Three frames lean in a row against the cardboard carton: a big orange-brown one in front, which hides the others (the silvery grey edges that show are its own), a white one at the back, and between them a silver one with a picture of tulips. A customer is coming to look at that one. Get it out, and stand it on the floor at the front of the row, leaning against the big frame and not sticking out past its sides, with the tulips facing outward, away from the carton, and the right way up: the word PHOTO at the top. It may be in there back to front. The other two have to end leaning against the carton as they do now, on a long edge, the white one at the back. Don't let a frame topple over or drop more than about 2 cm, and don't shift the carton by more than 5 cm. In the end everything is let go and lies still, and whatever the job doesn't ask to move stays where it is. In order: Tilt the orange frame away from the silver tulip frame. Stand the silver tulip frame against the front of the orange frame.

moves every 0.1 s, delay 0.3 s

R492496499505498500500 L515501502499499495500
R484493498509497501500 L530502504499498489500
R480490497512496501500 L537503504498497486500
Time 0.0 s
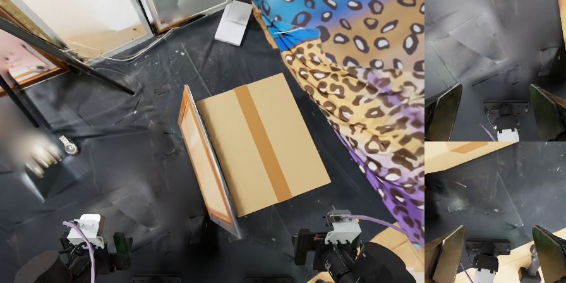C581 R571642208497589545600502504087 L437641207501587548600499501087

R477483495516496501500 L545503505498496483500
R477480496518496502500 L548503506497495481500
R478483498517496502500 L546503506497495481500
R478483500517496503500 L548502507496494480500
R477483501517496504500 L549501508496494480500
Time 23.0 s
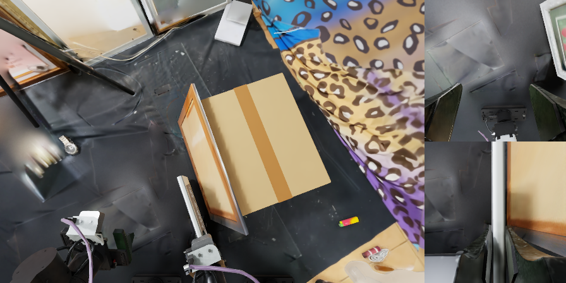C581 R493636213466559573593508536016 L438640210503586552600496500087

R498501523501499502490 L500503499
R505501517 L501502500
R509502514501499501490
R509504512
R508507509501498499490
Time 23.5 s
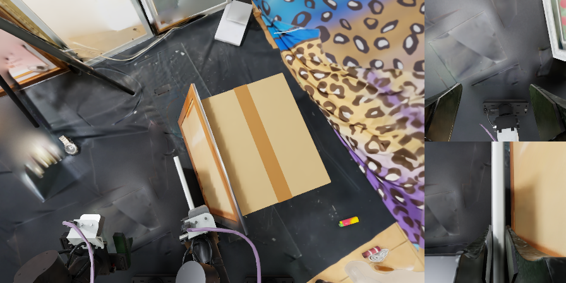C581 R490638225464558573593515534016 L437641207501588548600498501087

R508509506500498499490
R509507505
R509504505
R508501504501498500490
R506499503
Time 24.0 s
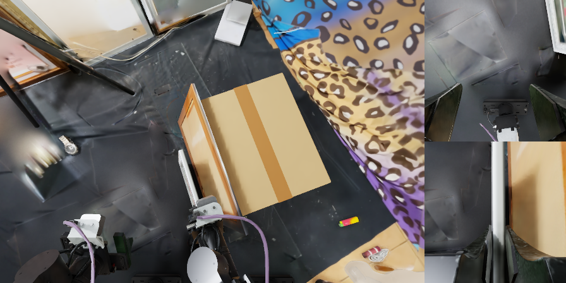C581 R493641229463558572593517533016 L437641207501588548600498501087

R505498500
R504497498
R504497498
R504497498
R505497498
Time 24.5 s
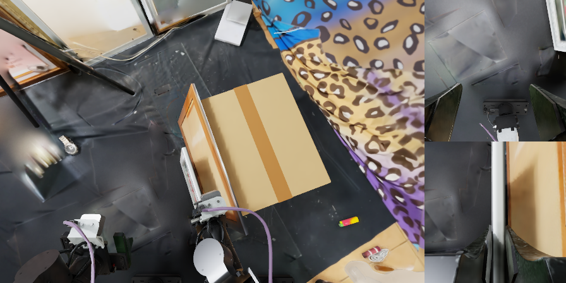C581 R494641231462558572592518534016 L437641207501588548600498501087

R505497498
R504496498
R503495498
R502494498
R501496499
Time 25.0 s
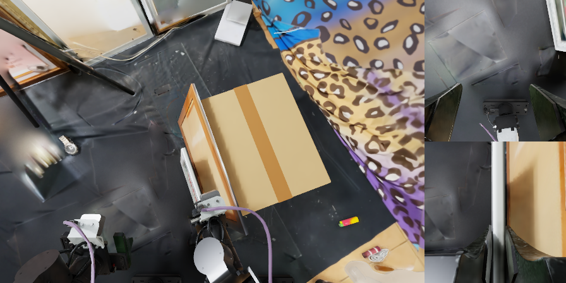C581 R494642231462559572592517535016 L437641207501588548600498501087

hold
hold
R500502501
R500502501
hold
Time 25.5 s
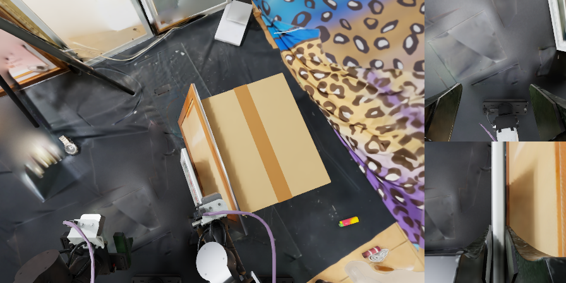C581 R495640230462557572592517535016 L437641207501588548600498501087

hold
R500502501
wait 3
R504507503499500502490
R510512505499500503490
R510515504499500503490
R506512501
R499503498502499503490
R496503497502498503490
R496503497
R497503496
